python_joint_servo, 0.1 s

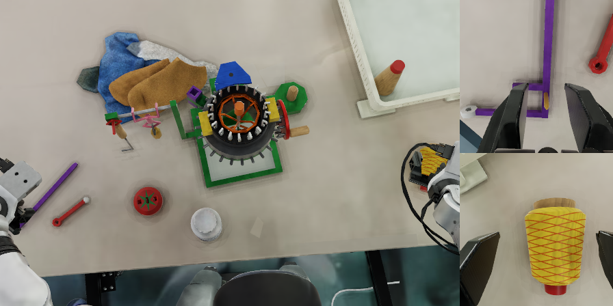R joints 3 -85 -4 -4 107 33 -30, 289 -358 73, 65 -24 -72, -37 -93 -3, 80. L joints -66 90 -85 45 -40 10 -65, 236 419 51, 18 -6 -98, -64 -76 -7, 30. Camera 90 39 927, 26 -1 -96, -4 -100 0
right.servo_j([0.057, -1.488, -0.067, -0.062, 1.873, 0.575, -0.523])
right.gripper.move(0.080)
left.servo_j([-1.154, 1.567, -1.484, 0.786, -0.697, 0.170, -1.129])
left.gripper.move(0.030)

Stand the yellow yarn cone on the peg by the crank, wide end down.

right.servo_j([0.107, -1.402, -0.163, -0.086, 1.784, 0.615, -0.525])
right.gripper.move(0.081)
left.gripper.move(0.032)
